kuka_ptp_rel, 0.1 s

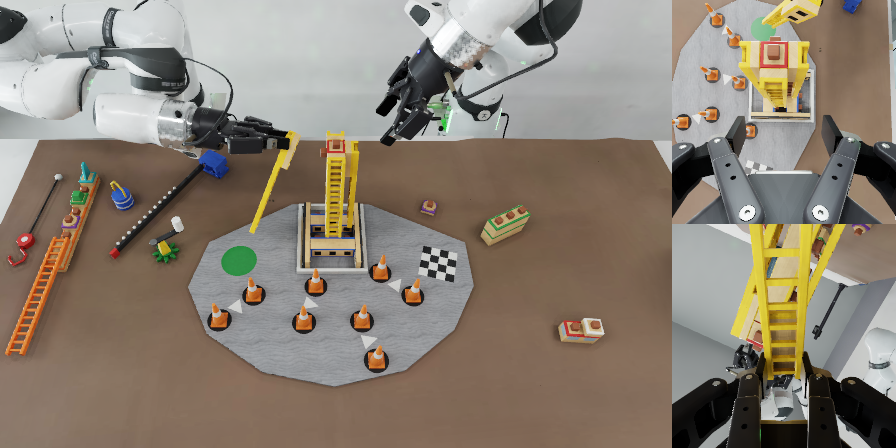R joints -84 92 89 -159 -34 173 98, 411 -102 268, 15 99 -5, -91 12 -39, 31. L joints -50 -16 17 -120 -23 119 68, 439 72 327, 1 -47 -88, -100 -1 -1, 72. Camera 1055 -45 890, -59 4 -81, 3 100 3

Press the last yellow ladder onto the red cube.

R: PTP_REL {A1 1.63, A2 0.31, A3 0.42, A4 0.79, A5 4.06, A6 0.89, A7 -0.60}
R: GRIP(0.0)
L: PTP_REL {A1 0.05, A2 -0.04, A3 -0.09, A4 -0.04, A5 0.19, A6 0.03, A7 -0.18}
L: GRIP(71.9)
